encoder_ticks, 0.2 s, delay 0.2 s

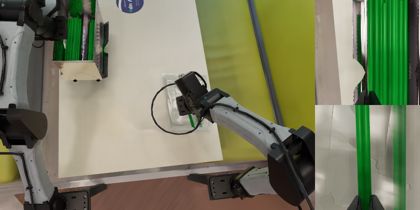R joints 29 96 55 -32 8 20, 308 -163 46, 32 2 -95, 14 -99 3, 9. L joints -6 137 146 -75 -1 -2, 541 256 182, 40 -2 -92, -6 -100 0, 3. Camera 91 11 832, 27 -8 -96, -10 -99 5
2384,3142,2672,1683,2142,2275,9,1977,3611,3710,1192,2035,2022,3

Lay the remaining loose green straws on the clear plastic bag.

2378,3143,2642,1753,2135,2270,3,1977,3611,3710,1192,2035,2022,0
